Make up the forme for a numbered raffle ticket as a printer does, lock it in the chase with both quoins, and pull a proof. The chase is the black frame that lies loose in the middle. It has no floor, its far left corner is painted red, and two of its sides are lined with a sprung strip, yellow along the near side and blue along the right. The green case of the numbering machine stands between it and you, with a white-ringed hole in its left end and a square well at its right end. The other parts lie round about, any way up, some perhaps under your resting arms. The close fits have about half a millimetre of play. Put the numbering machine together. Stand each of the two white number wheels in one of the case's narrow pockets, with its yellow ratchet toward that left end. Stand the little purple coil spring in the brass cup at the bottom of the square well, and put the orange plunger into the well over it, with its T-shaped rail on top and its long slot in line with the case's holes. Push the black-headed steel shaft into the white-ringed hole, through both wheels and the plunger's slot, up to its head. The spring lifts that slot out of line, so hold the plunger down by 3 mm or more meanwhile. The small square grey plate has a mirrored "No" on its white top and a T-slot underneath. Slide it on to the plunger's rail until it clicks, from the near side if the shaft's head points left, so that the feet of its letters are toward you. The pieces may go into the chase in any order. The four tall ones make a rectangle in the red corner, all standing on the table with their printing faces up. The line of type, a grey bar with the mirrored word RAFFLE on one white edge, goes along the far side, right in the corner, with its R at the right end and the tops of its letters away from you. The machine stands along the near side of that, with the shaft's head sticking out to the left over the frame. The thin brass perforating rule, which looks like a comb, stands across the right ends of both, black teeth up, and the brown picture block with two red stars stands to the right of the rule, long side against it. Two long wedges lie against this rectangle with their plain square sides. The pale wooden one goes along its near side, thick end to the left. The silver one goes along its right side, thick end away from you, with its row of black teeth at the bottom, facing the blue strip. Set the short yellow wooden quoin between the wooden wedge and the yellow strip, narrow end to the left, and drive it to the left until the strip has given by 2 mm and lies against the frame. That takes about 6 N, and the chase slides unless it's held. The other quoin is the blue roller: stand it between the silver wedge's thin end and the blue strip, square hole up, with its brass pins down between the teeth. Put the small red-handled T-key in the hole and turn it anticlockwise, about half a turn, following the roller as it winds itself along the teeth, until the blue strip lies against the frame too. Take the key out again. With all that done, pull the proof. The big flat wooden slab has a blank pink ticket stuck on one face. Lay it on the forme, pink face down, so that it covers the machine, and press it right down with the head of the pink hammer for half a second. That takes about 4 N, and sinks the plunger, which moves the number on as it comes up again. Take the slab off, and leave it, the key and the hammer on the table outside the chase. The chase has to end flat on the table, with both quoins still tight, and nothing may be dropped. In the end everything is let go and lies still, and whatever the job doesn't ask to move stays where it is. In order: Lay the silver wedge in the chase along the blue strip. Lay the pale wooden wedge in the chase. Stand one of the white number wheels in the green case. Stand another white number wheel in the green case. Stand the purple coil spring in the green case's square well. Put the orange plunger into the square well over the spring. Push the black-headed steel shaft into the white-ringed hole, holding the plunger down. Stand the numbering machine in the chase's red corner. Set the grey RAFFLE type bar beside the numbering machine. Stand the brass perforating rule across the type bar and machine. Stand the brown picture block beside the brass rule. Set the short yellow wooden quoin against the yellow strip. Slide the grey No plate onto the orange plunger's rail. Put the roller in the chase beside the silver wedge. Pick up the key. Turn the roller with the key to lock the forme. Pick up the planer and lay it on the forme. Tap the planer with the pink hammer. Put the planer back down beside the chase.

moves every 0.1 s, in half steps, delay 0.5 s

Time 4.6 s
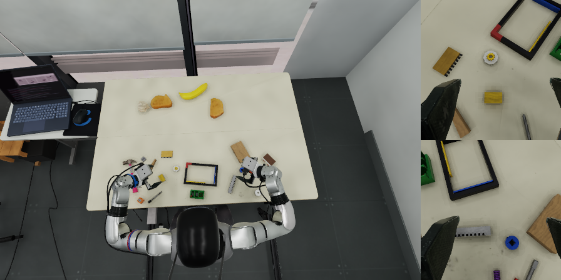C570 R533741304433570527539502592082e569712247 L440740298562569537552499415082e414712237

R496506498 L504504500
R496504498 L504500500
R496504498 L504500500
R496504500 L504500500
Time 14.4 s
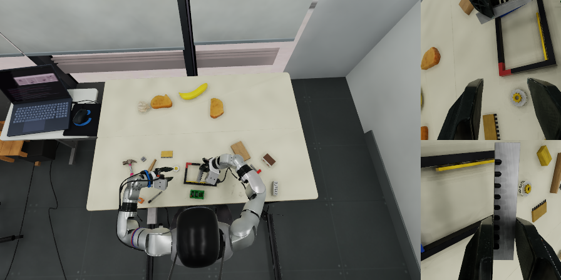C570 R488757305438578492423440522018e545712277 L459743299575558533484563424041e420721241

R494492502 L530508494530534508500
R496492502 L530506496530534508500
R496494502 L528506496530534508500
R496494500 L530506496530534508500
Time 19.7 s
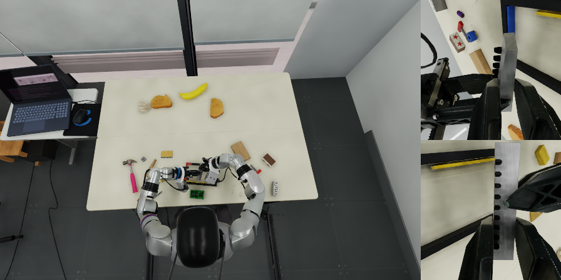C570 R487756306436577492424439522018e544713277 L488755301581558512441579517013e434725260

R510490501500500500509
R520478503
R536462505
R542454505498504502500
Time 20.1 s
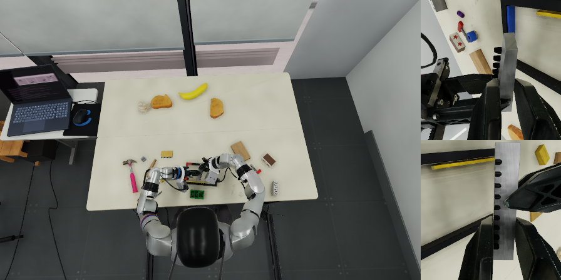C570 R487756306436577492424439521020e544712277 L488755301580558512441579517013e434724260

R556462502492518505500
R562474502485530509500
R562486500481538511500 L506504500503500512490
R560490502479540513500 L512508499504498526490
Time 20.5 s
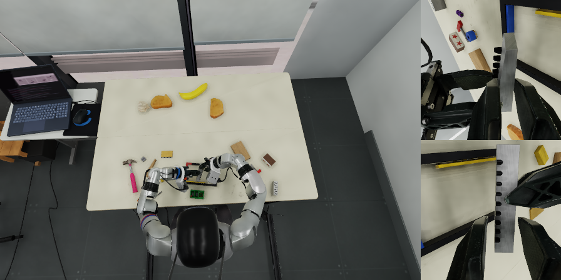C570 R490753306437577492424439521029e547711276 L488755301580558513441579517013e434724260

R562494502479542513500 L522508498505498536490e511500509
R558494502481542515500 L524510498505496540490e515498513
R562494506481542513500 L524514496505496544490
R562494506481542513500 L525516494503496544490
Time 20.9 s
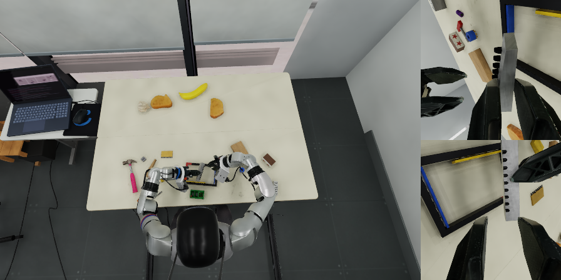C570 R501748306433574497430438536029e555708272 L487756302578561513438577517013e435725261

R562494506481542513500 L524514496505496546490
R566494507481544513500 L523516494505496546490
R564496504479544513500 L518518495505496546490
R566496507479544513500 L516518495505496546490
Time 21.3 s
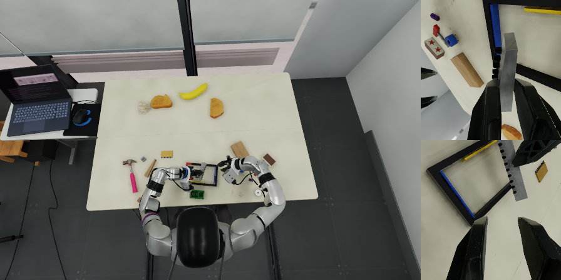C570 R512748306428570505446440559029e563707265 L491758302561577518421558518013e438725263

R564500504481542511500 L512520497503494546490
R560504506483538511500 L508522499503494544490
R550506506487530507500 L504518500504496534490
R534514504492520503500 L498524502504496526490e519484513
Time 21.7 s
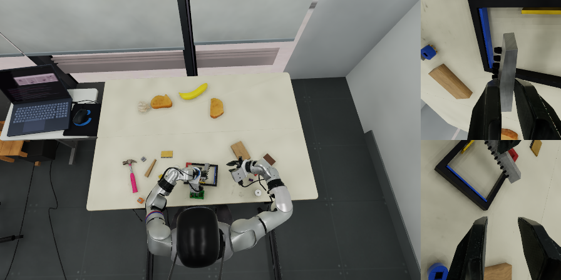C570 R523747306426566515467445577029e567704258 L495760302537590522408534518013e445724267

R524520502496512500500 L498528502503498518490e511486511
R516524501498506498500 L500530500503498514490
R512522497 L500528496499498510490
R512520495496502496500 L500520500502500506490
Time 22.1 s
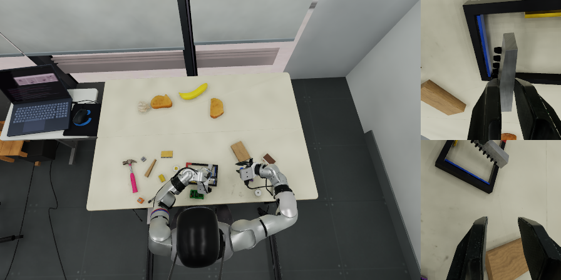C570 R531747307426562524488452587029e569703255 L499762301516596523402512517013e453723270

R512514495496502496500 L496520502
R510512495496502496500 L498518504
R510512495496502496500 L498520502e498494504
R510512495496502496500 L498516500e498494504
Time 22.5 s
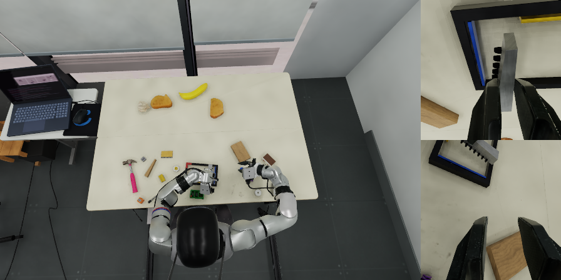C570 R533749308426561527492452588029e569704254 L499766301507597524401503516013e456721271

R508510497 L498510500
R506506496 L498506498
R504502498 L498504498
hold
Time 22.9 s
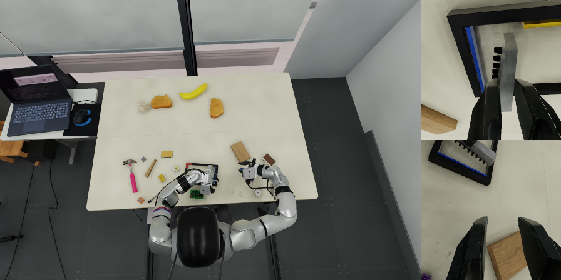C570 R533749308426562527493453588029e569704254 L499769301506597525401502516013e457721271

hold
hold
hold
L498500498504500500490
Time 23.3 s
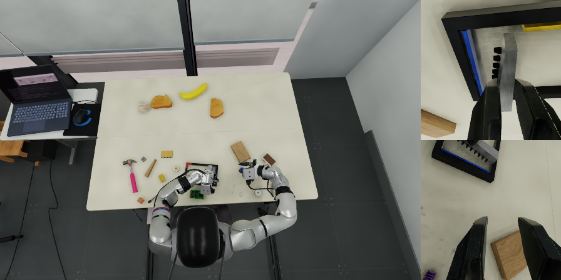C570 R534751307427563527493454589029e569704254 L498770302506597525401502516013e456721272

L500504498
L500506500
L496510506
L498514504
L498510506
L500506506
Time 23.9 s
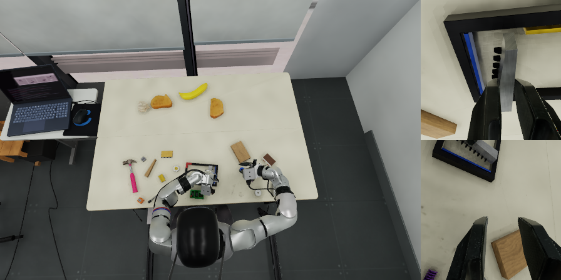C570 R534751307427563527493454589029e569704254 L499770301506597525401502516013e456721271

L500502506
L499500508
L499500508
L500500506
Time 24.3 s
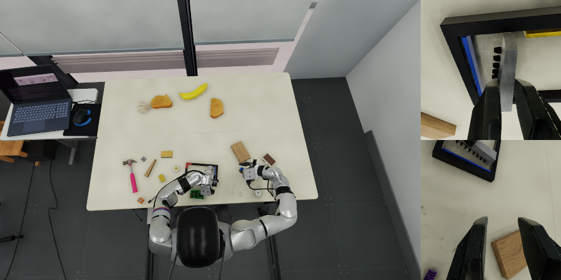C570 R534751307427563527493454589029e569704254 L498772301506596526401502516013e456722271

L500498504
L500498504
L500498504
L500498504
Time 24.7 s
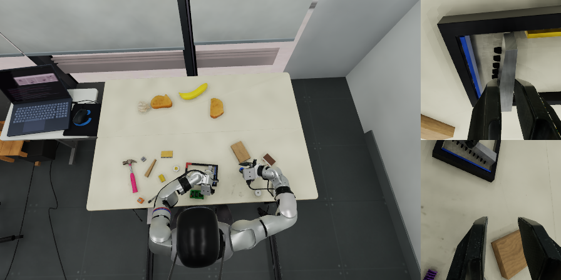C570 R534751307427563527493454589029e569704254 L498772302506596526401502515013e457721271

L498498504
L500498504
hold
hold
hold
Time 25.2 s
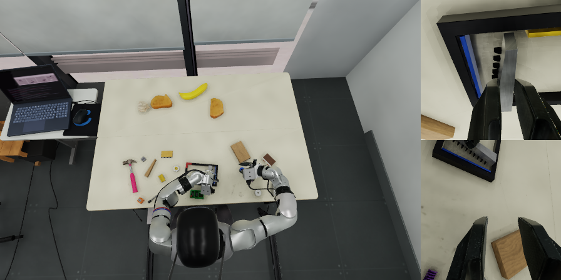C570 R534751307427563527493454589029e569704254 L498772302506596526401502516013e457721271

hold
L500502500502500500490
L500504502506500498490
L500506502508500499490
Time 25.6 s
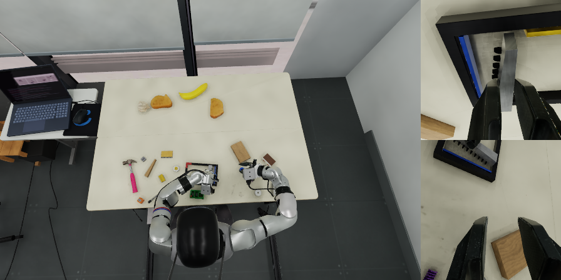C570 R534751307427563527493454589029e569704254 L498772302505596526401501516013e457721271

L502508498506500498490
L500510498506500498490
L500512498506500498490
L500514496506500498490
L500514496
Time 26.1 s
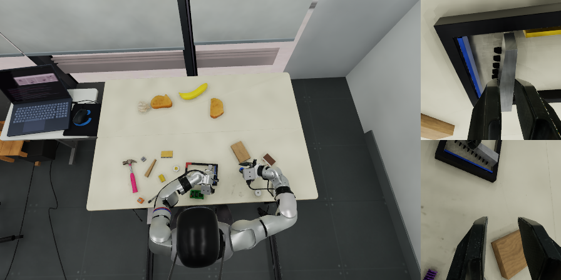C570 R534751307427563527493454589029e569704254 L498773303506595529401501516013e457722271

L500510496
L498506496
L498506496
L498504496
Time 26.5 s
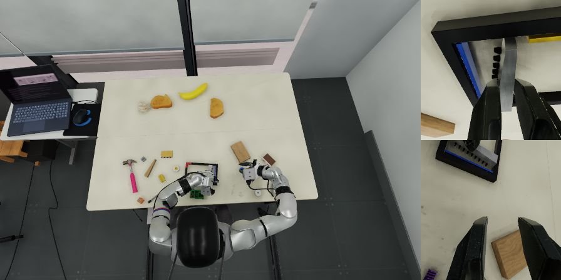C570 R534751307427563527493454589029e569704254 L498774303506594533401501516013e456723270

L498504496
L500502496
hold
hold
